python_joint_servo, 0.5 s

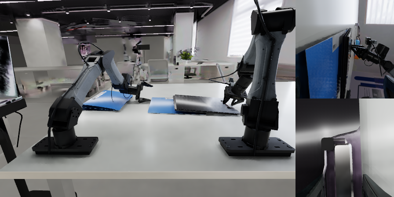R joints -22 103 55 -18 -18 -9, 376 -410 31, 48 14 -87, -11 -97 -21, 43. L joints -12 146 97 14 72 -56, 502 39 59, 5 -98 -18, 0 -18 98, 94. Camera -408 8 307, 95 5 -30, 4 -100 -3
right.servo_j([-0.391, 1.799, 0.967, -0.312, -0.312, -0.166])
right.gripper.move(0.043)
left.servo_j([-0.213, 2.540, 1.685, 0.240, 1.250, -0.974])
left.gripper.move(0.094)

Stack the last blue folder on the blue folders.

right.servo_j([-0.371, 1.832, 0.977, -0.298, -0.304, -0.161])
right.gripper.move(0.019)
left.servo_j([-0.276, 2.571, 1.711, 0.316, 1.160, -1.082])
left.gripper.move(0.095)
